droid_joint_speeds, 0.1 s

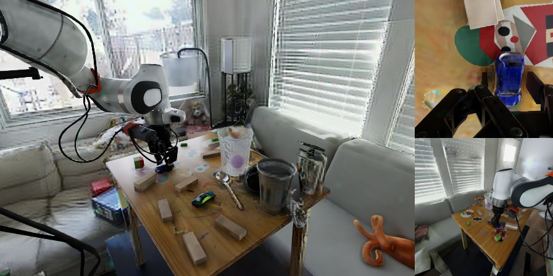R joints 3 1 17 -126 -2 127 18, 501 177 14, 0 0 -100, -6 100 0, 50. Camera 127 -451 416, 63 67 -39, 72 -70 -4

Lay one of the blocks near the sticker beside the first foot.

[0.00, -0.04, 0.00, 0.02, 0.02, -0.07, -0.02, 0.44]
